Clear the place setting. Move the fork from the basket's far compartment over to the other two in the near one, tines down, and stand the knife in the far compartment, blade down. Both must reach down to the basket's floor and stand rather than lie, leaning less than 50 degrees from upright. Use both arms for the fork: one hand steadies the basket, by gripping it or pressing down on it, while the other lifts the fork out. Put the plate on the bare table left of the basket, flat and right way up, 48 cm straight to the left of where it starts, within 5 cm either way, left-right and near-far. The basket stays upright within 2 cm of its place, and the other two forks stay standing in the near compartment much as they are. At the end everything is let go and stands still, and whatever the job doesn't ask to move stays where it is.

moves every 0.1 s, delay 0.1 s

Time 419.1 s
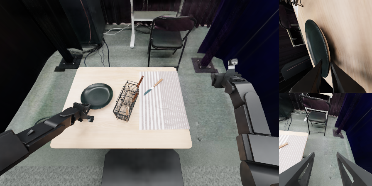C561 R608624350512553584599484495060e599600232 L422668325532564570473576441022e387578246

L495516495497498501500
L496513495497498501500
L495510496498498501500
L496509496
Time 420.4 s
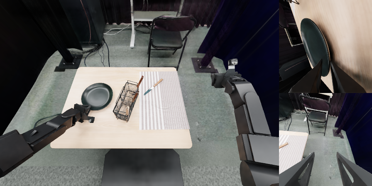C561 R608624350512553584599484495060e599600232 L421672324530566569474575440022e388580246

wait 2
R494499499500499501500 L498497496
R488499497499499502500 L497494492
R475497494498499504500 L493488483
R463494493499499505500 L490481478
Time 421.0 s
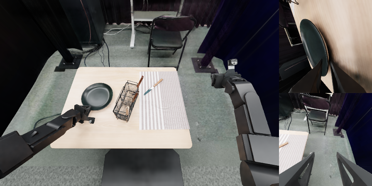C561 R607624349512555582599486495060e598601232 L423671322530566569474575439022e387579244

R464495494500498504500 L485480483
R463497493499498504500 L493479489499498498505
R463495492499499504500 L504477492498495495505
R463494493500498504500 L507478492498496495500
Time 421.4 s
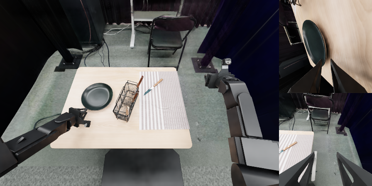C561 R593623347507558581600493496060e591604231 L420665315528567568480574436026e382574239

R460496492499497504494 L509478495497494494500
R462495491498498504494 L511477499496490492500
R464495492499498503500 L514477500498493492500
R462494492499498504500 L515477500498493492500
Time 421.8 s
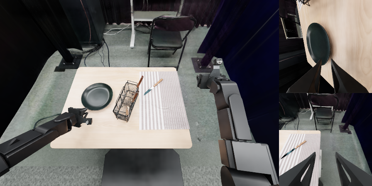C561 R581622345504560580600497497054e585607230 L424660315527568568494572431026e380572237

R462495490498499504500 L513477498496490492500
R464495492499499504500 L512477499497493493500
R461495492499498505500 L514477499497493493500
R463495490499499504500 L512477499496490492500
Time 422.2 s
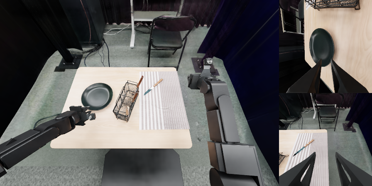C561 R569621343500563577600503497054e577609230 L429654315523570567513566426026e380572235

R465494491499498504500 L513478499497493493500
R463495491498498504494 L514478499497492493505
R463494491499499504494 L516477498496490491505
R464494492499498505500 L518479498497493492500
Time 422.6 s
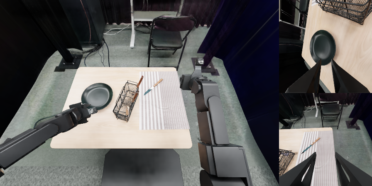C561 R555620340495565575600509498048e568611230 L434647314520573566532558425030e380572233

R463495490498498505500 L519480498497493492500
R465494490499499504500 L521479498496490490500
R464494491499499504500e488501499 L523481498498492490500
R463495490498499505500e490501501 L525481498498493490500
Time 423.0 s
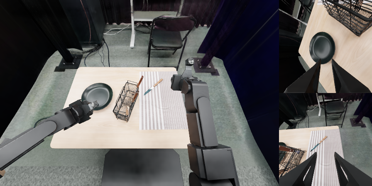C561 R541619338491568573599515498048e561612230 L439641314518575564548550428030e381574232

R462494491499497504500 L523481497496490490500
R469494492499498503500 L522481499497492491500
R463494491498499505494 L524482498497493490500
R462494490498499505494e490500503 L522482498497490490500
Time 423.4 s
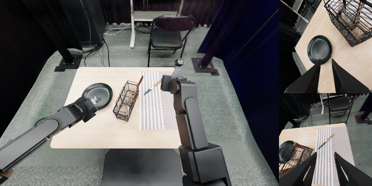C561 R532618336489569571598518499045e557612231 L444637314517577561562540432030e383577230

R465494490499498505500e498500506 L522483498498492491500
R464493491499497503500 L525485496497493490500
R467493492498499504500 L522485497496490490500
R467493494499499505500e492499508 L521485498497492490500e516518493
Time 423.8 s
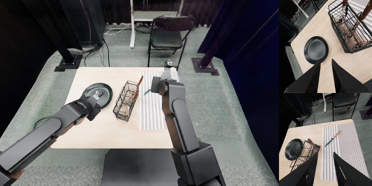C561 R520617333485571569597523498042e553612233 L449632313515579559576529442030e388583229

R464494493499498505500e497499511 L525487497497492489500
R472495495499497502500 L522489496496490490500
R479497496 L523489497497492491500
R486500497e506499511 L521490497498493491500
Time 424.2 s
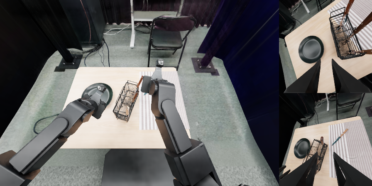C561 R509614331480570568596528499042e551611236 L457630313516581557586517451030e396590227

R491500498e514499514 L518493498498493492500
R497500501501497499500 L518494497497494492500
R502502500 L516494497498495493500
R500502499 L510494498500497496500
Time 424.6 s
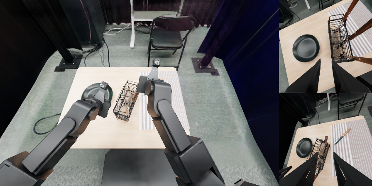C561 R506613330478570568595530500042e554611239 L462629312518581555591507460030e402595227

R500502499e513498511 L509495497500498497500
Re516498513 L509496497499497496500
R500499501501498497500 L512496498499496495500
L511496498499496495500
